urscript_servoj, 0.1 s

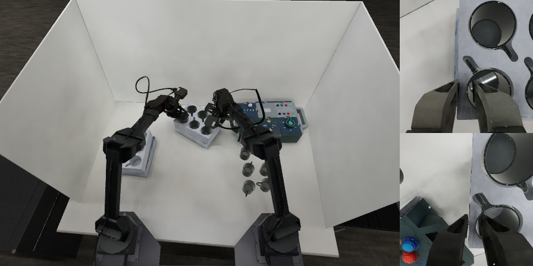R joints 19 46 -32 -1 78 -128, 513 -105 127, -2 0 -100, 52 85 -1, 11. L joints -17 39 -20 -7 52 18, 554 99 120, 25 -18 -95, -54 -84 2, 15. Camera -104 -24 1030, 53 2 -85, 0 -100 -2
servoj([0.3339, 0.8008, -0.5655, -0.0234, 1.3579, -2.2394]) # right
rq_move(213) # right
servoj([-0.2931, 0.6890, -0.3413, -0.1260, 0.9086, 0.3096]) # left
rq_move(198) # left

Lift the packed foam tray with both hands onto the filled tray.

servoj([0.3285, 0.8415, -0.6583, -0.0226, 1.3731, -2.2182]) # right
rq_move(255) # right
servoj([-0.2748, 0.7383, -0.4581, -0.1401, 0.9363, 0.3508]) # left
rq_move(255) # left
